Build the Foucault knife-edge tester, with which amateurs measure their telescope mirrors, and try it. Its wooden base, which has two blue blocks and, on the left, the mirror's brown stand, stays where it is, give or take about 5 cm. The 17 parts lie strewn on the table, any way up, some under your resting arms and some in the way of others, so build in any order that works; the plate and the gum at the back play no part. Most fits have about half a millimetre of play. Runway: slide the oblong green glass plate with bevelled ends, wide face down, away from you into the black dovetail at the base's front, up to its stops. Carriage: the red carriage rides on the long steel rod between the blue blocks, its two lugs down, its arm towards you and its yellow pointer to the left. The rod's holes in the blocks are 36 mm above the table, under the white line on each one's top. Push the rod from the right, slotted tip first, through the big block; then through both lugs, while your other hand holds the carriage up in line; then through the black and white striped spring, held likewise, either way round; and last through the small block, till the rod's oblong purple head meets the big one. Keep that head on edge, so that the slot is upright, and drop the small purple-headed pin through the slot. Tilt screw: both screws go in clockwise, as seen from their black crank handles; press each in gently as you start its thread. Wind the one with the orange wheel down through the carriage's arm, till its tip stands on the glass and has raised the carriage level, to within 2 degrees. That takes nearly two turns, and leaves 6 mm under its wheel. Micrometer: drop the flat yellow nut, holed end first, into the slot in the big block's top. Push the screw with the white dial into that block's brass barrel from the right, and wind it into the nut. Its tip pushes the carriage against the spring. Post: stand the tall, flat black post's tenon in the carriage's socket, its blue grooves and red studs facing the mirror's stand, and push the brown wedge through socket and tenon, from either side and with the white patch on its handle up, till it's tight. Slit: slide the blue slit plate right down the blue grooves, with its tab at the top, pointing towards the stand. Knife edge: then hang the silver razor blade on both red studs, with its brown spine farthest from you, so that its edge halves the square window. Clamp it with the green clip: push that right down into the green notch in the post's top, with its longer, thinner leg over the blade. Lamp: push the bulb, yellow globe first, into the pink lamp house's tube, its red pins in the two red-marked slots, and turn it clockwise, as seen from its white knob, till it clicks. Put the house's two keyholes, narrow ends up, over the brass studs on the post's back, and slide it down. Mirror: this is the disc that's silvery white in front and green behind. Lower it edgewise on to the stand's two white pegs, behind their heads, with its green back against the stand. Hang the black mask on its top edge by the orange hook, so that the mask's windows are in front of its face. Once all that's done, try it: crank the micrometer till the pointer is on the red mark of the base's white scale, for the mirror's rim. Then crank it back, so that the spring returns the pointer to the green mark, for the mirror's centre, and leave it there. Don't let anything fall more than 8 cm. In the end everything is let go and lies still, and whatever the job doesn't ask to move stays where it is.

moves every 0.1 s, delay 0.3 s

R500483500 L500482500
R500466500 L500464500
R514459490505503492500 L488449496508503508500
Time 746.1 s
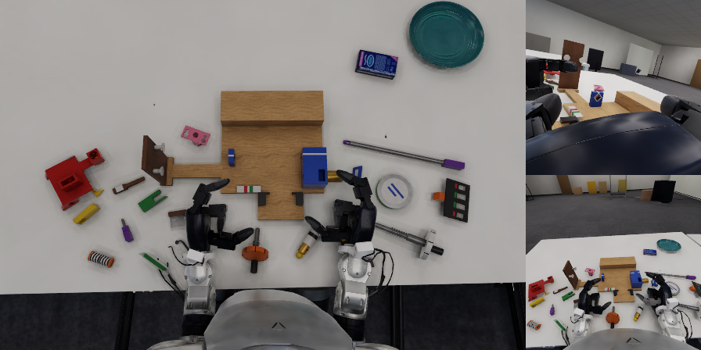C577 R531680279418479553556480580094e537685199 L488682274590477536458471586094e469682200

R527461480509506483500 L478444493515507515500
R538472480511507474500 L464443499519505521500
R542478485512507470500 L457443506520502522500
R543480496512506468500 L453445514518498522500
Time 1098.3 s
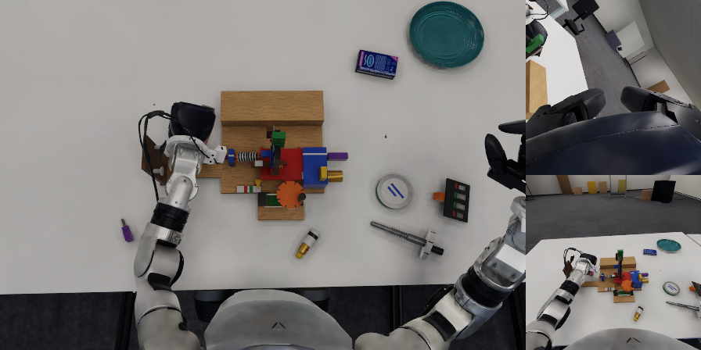C577 R576615289420504560530416546014e579660227 L467697316485599506537500593037e455665248

L499503500
L499505500
L499505500
L498507500
L498508500
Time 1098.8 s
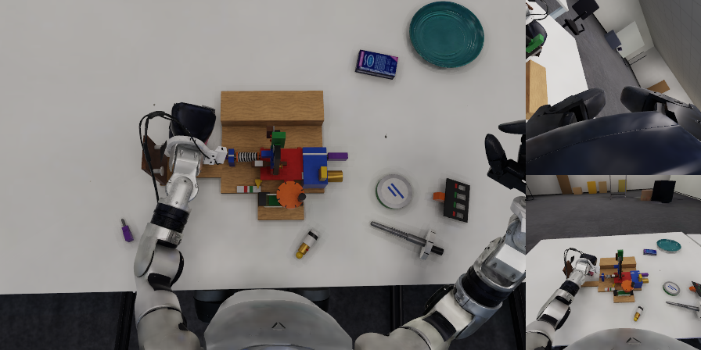C577 R576615289420504560530416546015e579660227 L467697316485599506537500593037e455665248

L498507500
L498507500
L498508500
L499507500
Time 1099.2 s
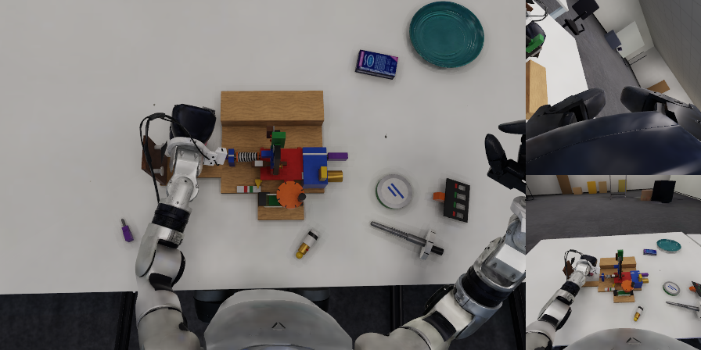C577 R576615289420504560530416546015e579660227 L466699316485599506537500593037e455665248

L499504500
hold
hold
hold
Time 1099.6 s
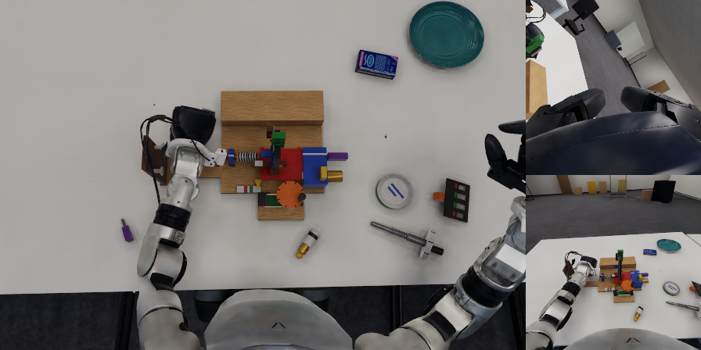C577 R576615289420504560530416546015e579660227 L466701316485599506537500593037e456665248

L500500500500500500472
L500500500501500500472
L500499500501500500481
L500500500500500500490
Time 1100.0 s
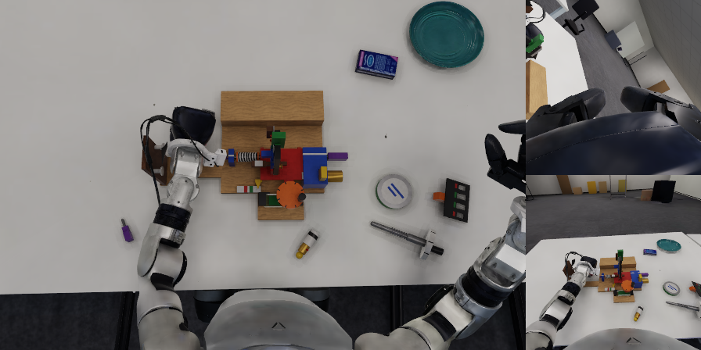C577 R576615289420504560530416546015e579660227 L466702316485599506537500593035e456665248

L500500500500500500490
L500500500500499500490
hold
hold
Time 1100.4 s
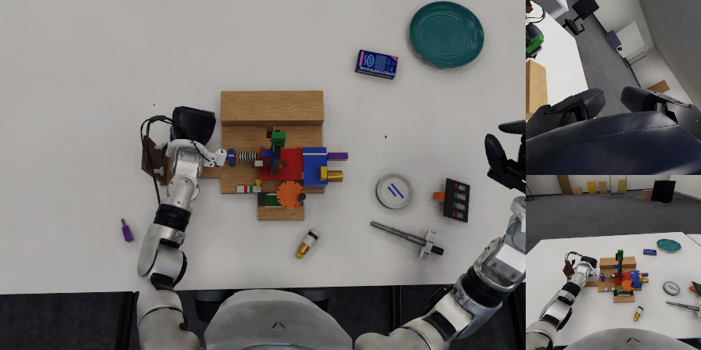C577 R576615289420504560530416546015e579660227 L466702316485599506537500593026e456665248

hold
hold
R482514494497491502526 L500488500
R465528487493482505526 L500477499500501500490
R450537481490475510521 L509464491500508494490
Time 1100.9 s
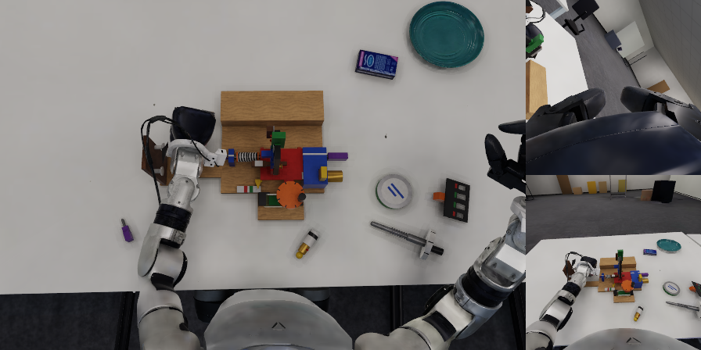C577 R576615289420504560530416546015e578661226 L466702316486599506536500593026e456665248

R445536478489474513515 L516457482500513488490
R443537478487474516510 L529451471502523482490
R442539479484474518508 L536448464504528479490
R443538480482476521507 L539447460508532478490
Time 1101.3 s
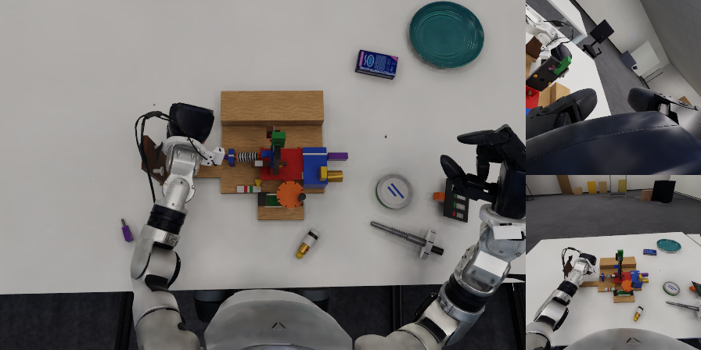C577 R565625285409501542527424559031e575668222 L467694314488599506540500592026e452665247

R444537480480478522506 L540449458511532478490
R446536480478480523505 L539453456513532479490
R448536480476481523505 L538456455514532480490
R449535481474482522505 L538459454516532482490
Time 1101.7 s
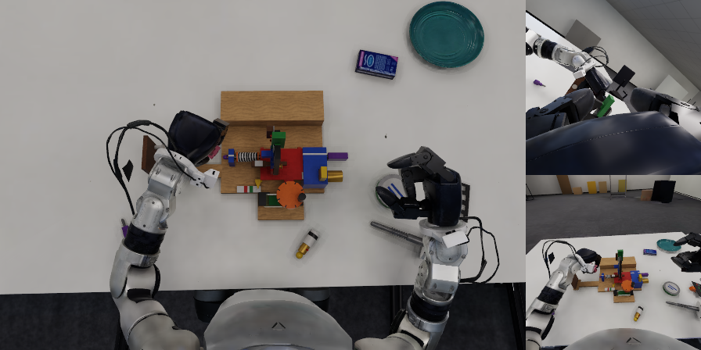C577 R545640278403483517523443579035e567677215 L477678301513599510565484574026e444665241

R449534481474483522505 L539463453516533483490
R453529482475486519505 L538470454516531486490
R457524484477487517500 L537476455514530488490
R463509488485491511500 L530484461512525491490
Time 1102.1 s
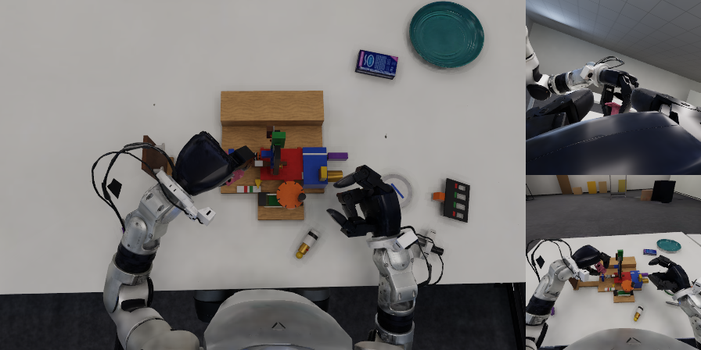C577 R528653273409459507518475595036e557683207 L490663286540591515581458541026e442667236

R469498492492494507500 L525489467509521494490
R480494494497496503500 L514494480505513496490
R489495496499497502500 L507497490502506498490
R494497496 L501498497
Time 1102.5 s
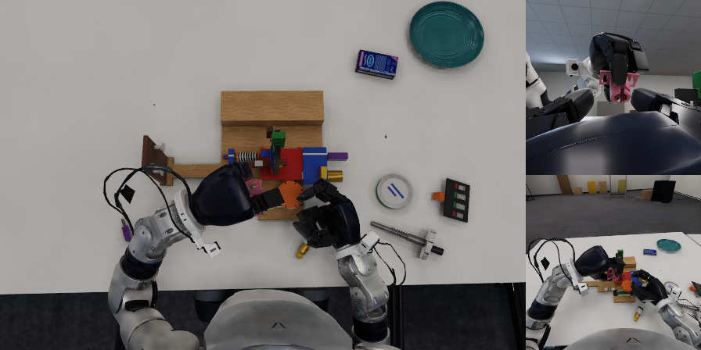C577 R515661270416446509510501599036e550685203 L502655271555582515583444504026e443668235

R495497496 L500498499
R495496496501498502500
R495497497501498502500
R496498497
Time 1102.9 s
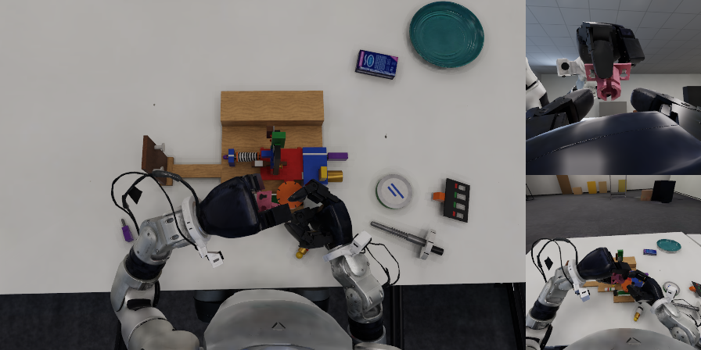C577 R513660269416446509509503600036e548686204 L505654267557581514582443495026e444669236

R498499498
hold
hold
hold
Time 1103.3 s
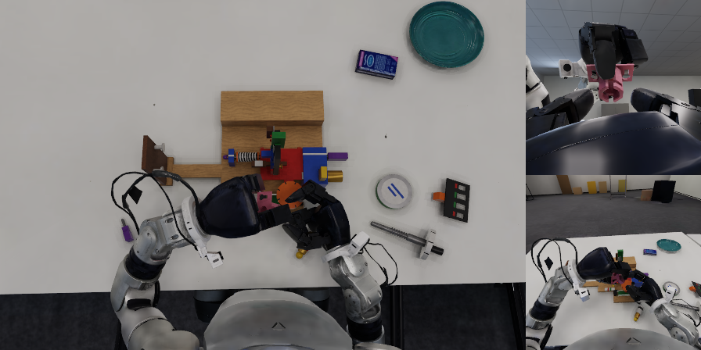C577 R511660269417445507507502600036e548686204 L505654267558580513581442495026e444669236

hold
R498498500
R496496501
R496497501
R495496501501499499500
R494495501
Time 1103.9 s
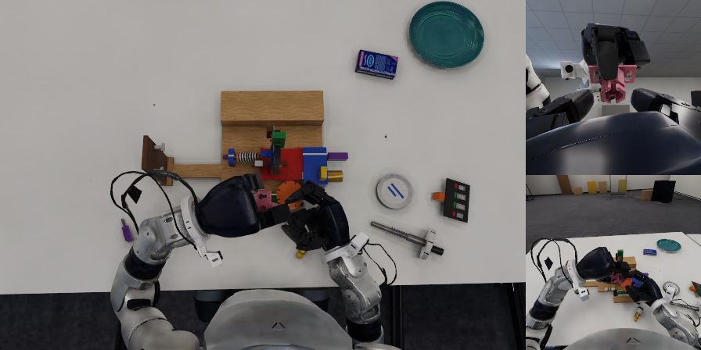C577 R511659268417444507507502600036e548686204 L504654267558580513581442496026e444669236

R494496501
R494496501
R494496501501500499500
R495496501
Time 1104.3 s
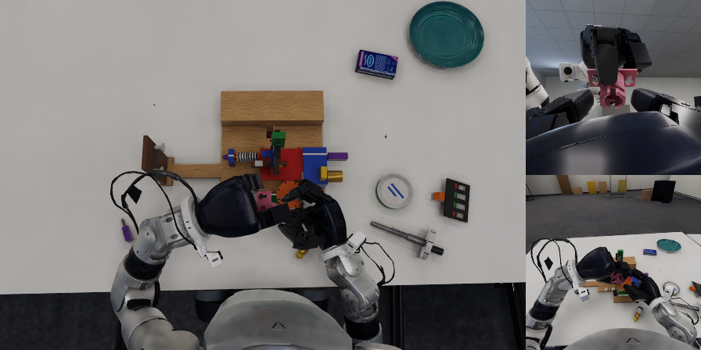C577 R509657269417444506506501600036e547686205 L504654267558580513581442496026e444669236

R494497501
R493496501
R494497500
R494497500e503500506
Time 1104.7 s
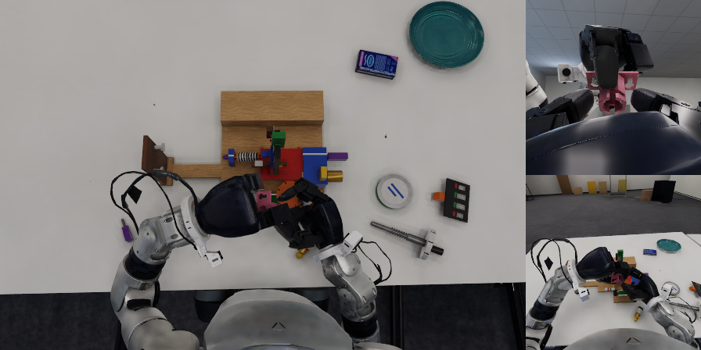C577 R508656269417444506507501600036e546686207 L504654267558580513581442496026e444669236

R493496501e503500507
R494495500
R497497500
R498498500
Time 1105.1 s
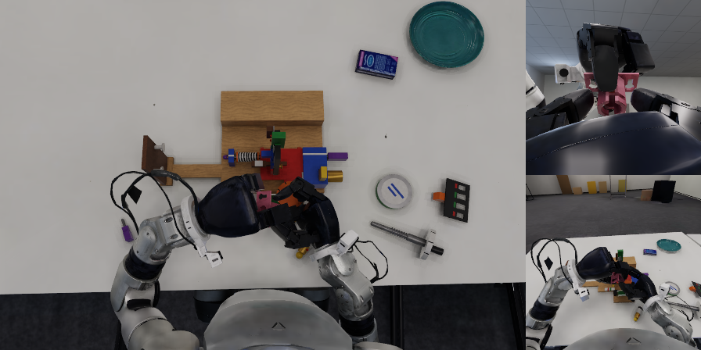C577 R506655269416445506507500600036e545686208 L504654267558580513581442496026e444669236

R499499500
hold
R499499500500499501472
R499500500500499500472
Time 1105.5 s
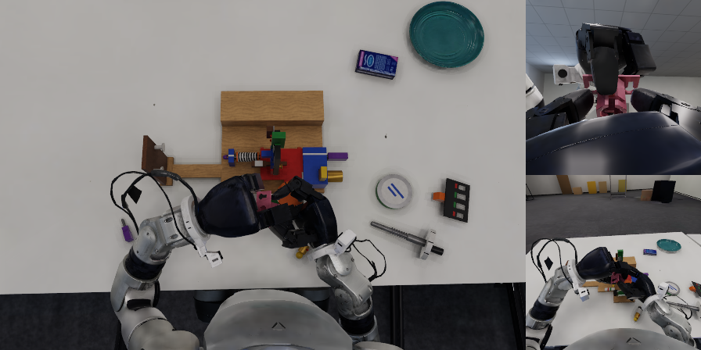C577 R505654269416445506507500600036e546686209 L504654267558580513581442496026e444669236

R499500500500499500482
R500501501500500500489
R500501500500500500489
R500500500500500500489
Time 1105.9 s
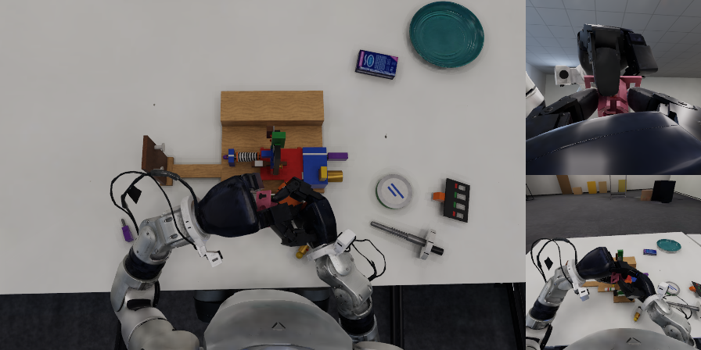C577 R504654269417445505506500600026e546686209 L504654268558580513581442496026e444669236

hold
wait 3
L501500499500501500522
L501500499500501500522
L500500500500500500514
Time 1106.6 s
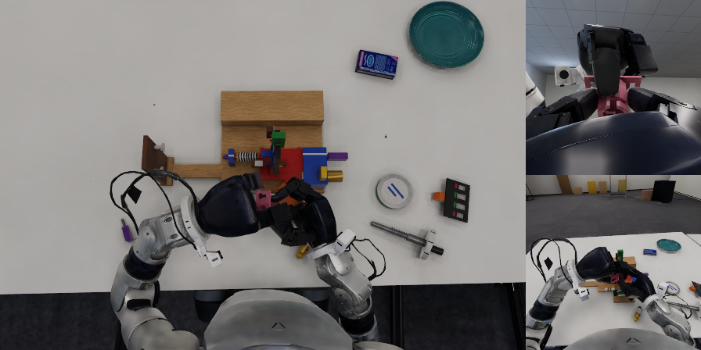C577 R504654269417445505506500600026e546686209 L504654268558580513581442496026e444669236

L500500501500500499510
L500500501500500499508
L500500501500500500506
L500500500500499500505
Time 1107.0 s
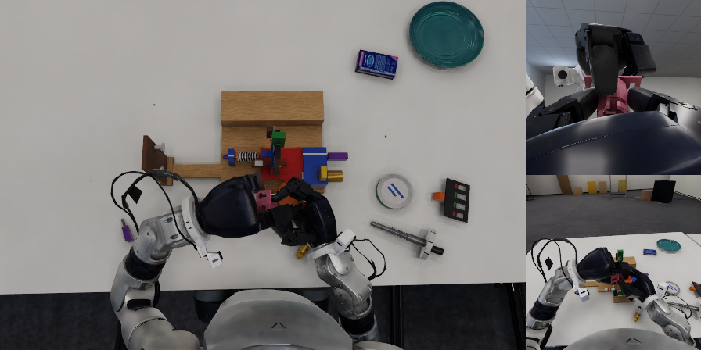C577 R504654269417445505506500600026e546686209 L505654267558580512581442495034e444669236

L500500500500500500505
L500500500500500500505
L500500500500500500505
hold
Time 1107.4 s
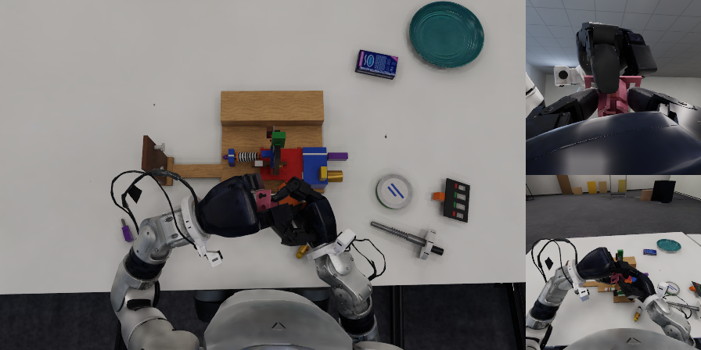C577 R504654269417445505506500600026e546686209 L504654267559580512581441495036e444669236

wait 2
L494491499
L487483497
L479472504498496496500
L475467512496491492500
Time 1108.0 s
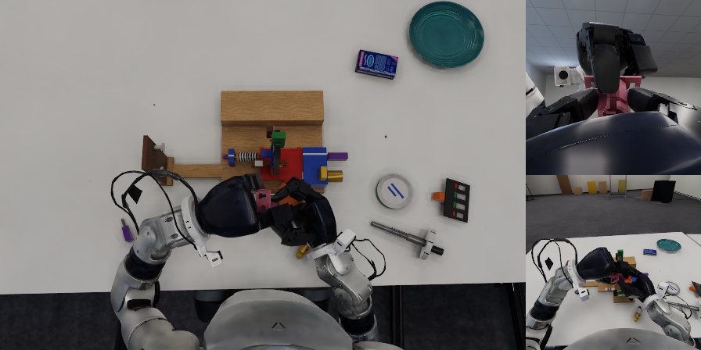C577 R504654269417445505506500600026e546686209 L504654267559580512581441496037e444668236

L467462526493484485500
L461461536491478480500
R512487515509503494490 L455460538491476477500
R523473529518505489490 L451458536492476476500
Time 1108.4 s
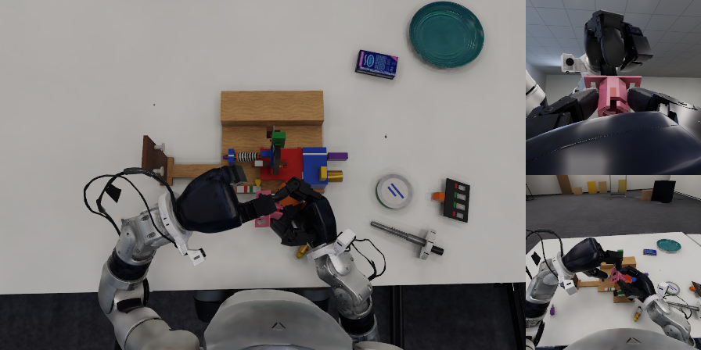C577 R504654269417445505506500600026e546686210 L497645270562577514578437503037e440665236

R533473542518505480490 L447458531494478476500
R537483548512505474490 L445459527495478475500
R534500546502505470490 L442460521496479474500
R530513543495505469490 L440461517497480474500
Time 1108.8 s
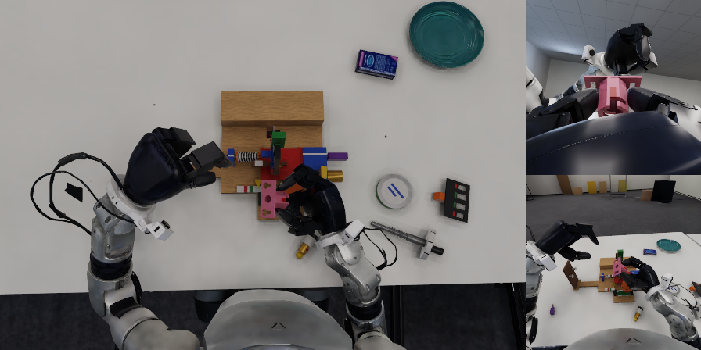C577 R508647274412453498506484599026e551684219 L482632283575562525554422531037e438662236

R522530537489506469490 L439462512498482474500
R517541534486506468490 L438463508499482474500
R509547526486506472490 L444468503500485477500
R506547521487506475490 L451473500500487479500
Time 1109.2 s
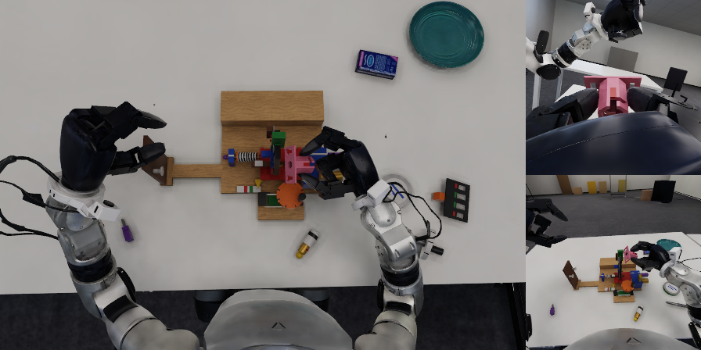C577 R518648288401489497500479598026e563674233 L463619291582539541519413546037e436659236

R502540515490505482490 L470484499500493488500
R502532512493505486490 L486492499500496495500
R500520509497505491490 L497496499
R497512508499504493490 L500497499
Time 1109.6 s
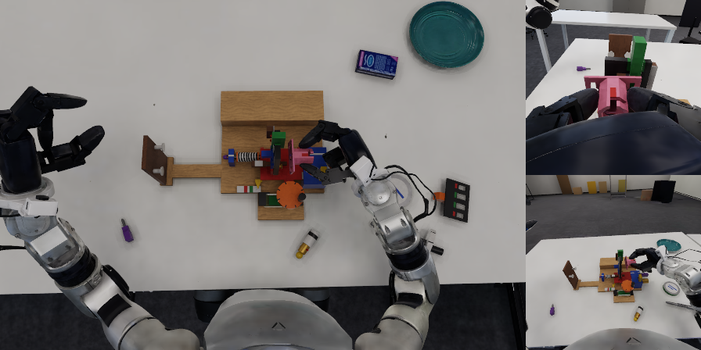C577 R519664295402521498497498600026e566667238 L445609293582518554487413548037e434657236

R500503508501504496490 L501497499
R503498508502504498490 L501497499
R506495508503504499490 L502498499
R506495508503504499490 L502498500
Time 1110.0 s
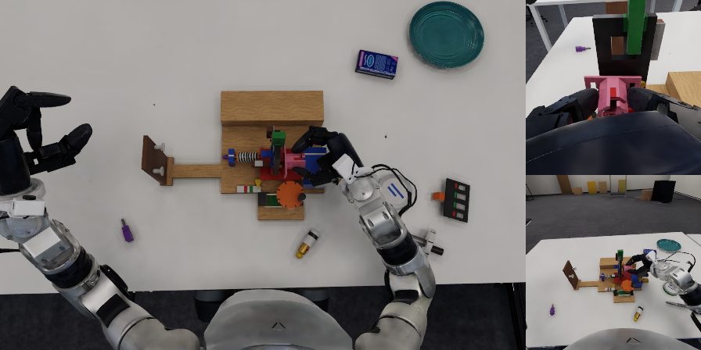C577 R516673295405531497498506600026e565667240 L442608293581515556482414548037e434656236

R506494508503503499490
R506494508503503499490
R505495506502503500490
R504496504
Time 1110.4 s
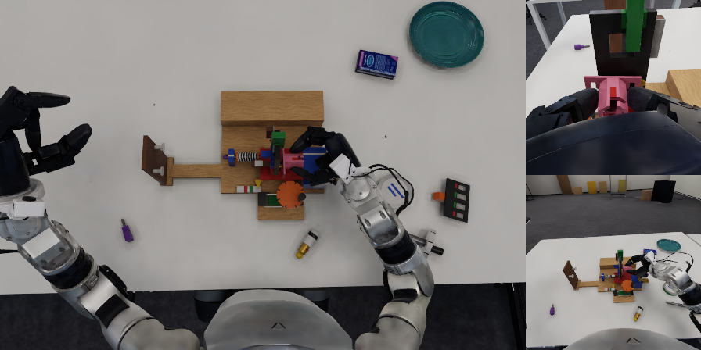C577 R516673296405532497499506600026e564667240 L443608293581515556483413547037e434656236

R503497503
R501498501
hold
hold
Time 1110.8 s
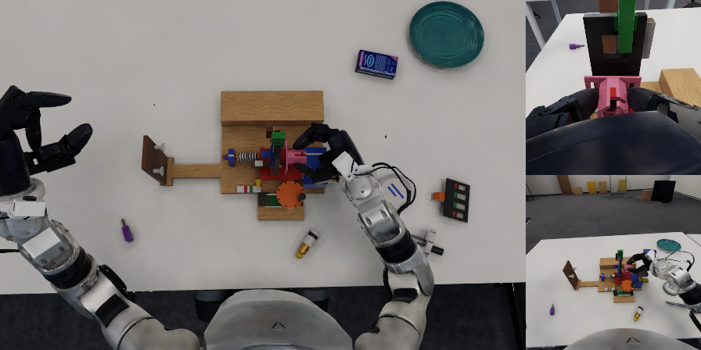C577 R517672297405533500502504600026e564667241 L443607293581516556484413547037e434656236

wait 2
R497499501501499499490
R495499502
R496500502
R497502500
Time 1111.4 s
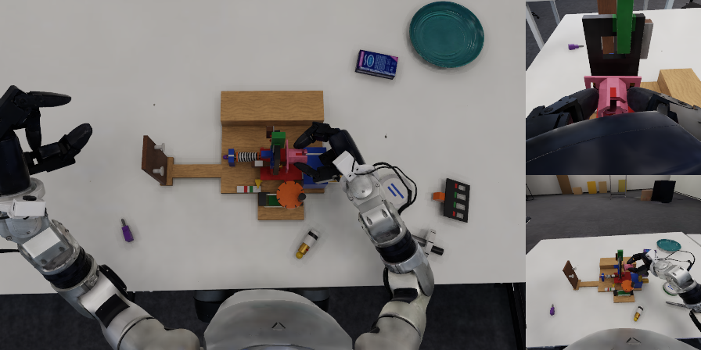C577 R518672297405533501502504600026e564667241 L443607293581515556484413547037e433656236

R499502499
R499502499
R499502499
R499502499
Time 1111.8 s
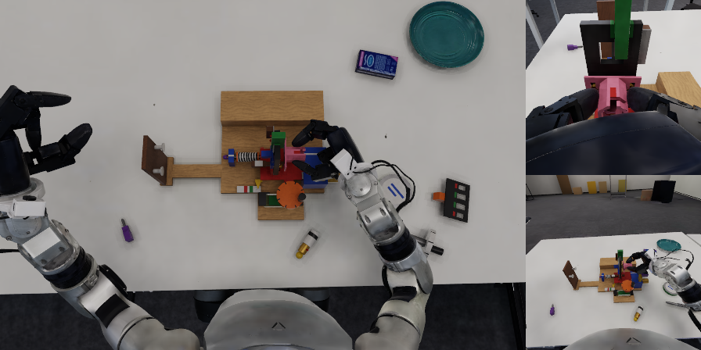C577 R517671298406533501502503600026e564666242 L443607293581515556484413547037e433656236

R499502499
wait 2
R500501500500500499490
R500501500
hold
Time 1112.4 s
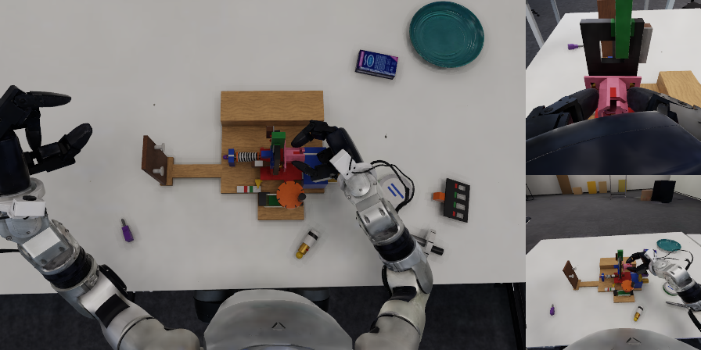C577 R516672298406533500501503600026e564666242 L443607293581515556484413547037e433656236

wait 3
R498500500
R497500500
R496500500
R496500500
R496499500
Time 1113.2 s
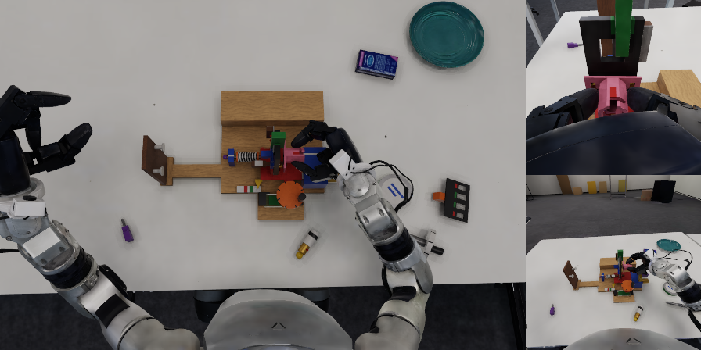C577 R516672298406534500502503600026e564667242 L443607293581515556484413547037e433656236

R495499500
R495499499
R495500499
R494500499
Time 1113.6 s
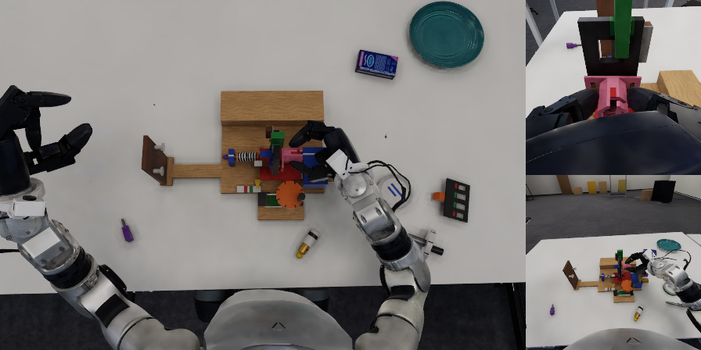C577 R515672298406534501502503600026e563667242 L443607293581515556484413547037e433656236

R494500500
R494500499
R494500500
R493501499
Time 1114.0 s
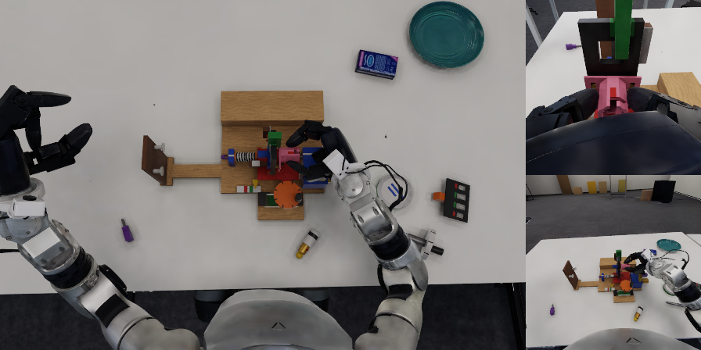C577 R514672298406534501502503600026e562667243 L443607293581515556484413547037e433656236

R493501499
R496500500
R496500499
R500500500500500500490
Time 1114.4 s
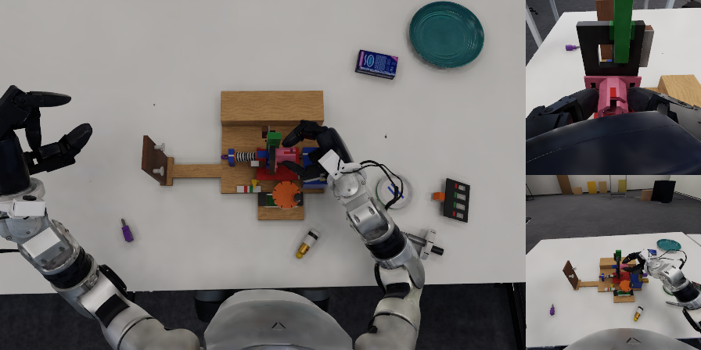C577 R512672298406534501502503600026e561667243 L443607293581515556484413547037e433656236

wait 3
R496499499
R494499498500498501490
R494499498
R494502498
R495505498
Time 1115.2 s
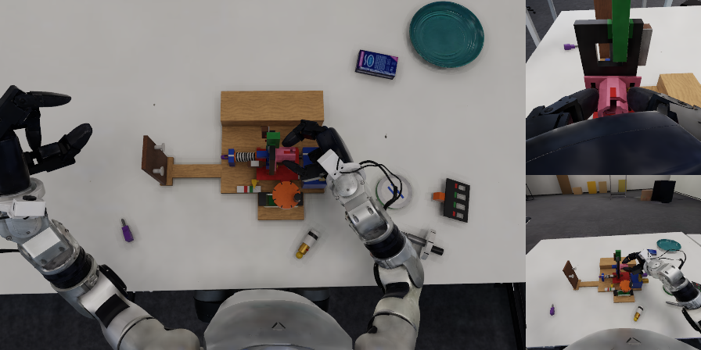C577 R512672298406535502503503600026e560667243 L443607293581515556484413547037e433656236

R495505498
R496507498
R496510498
R496511497
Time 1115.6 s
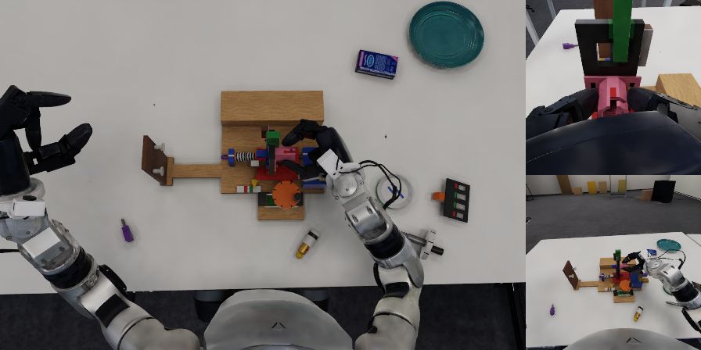C577 R512672299407536502503501600026e560667243 L443607293581515556484413547037e433656236

R496511495497499500490
R496512492497499500490
R496512491496499500490
R496512492496498500490
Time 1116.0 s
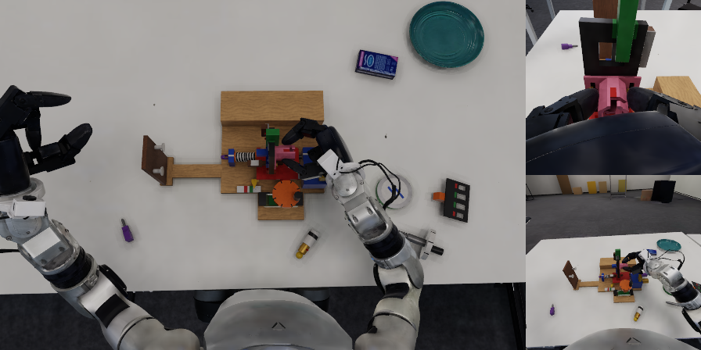C577 R512672299406534503503499600026e560668243 L443607293581515556484413547037e433656236

R497512494495498500490
R497512496495498500490
R497512497495498500490
R497511497495499500490
